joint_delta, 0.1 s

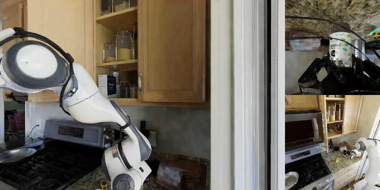R joints -13 36 -6 -116 125 133 -151, 688 -120 119, 83 34 -44, -37 93 1, 66. Camera 42 -482 546, 89 45 -1, 45 -89 0

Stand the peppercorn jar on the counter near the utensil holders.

R506559487550513477491460
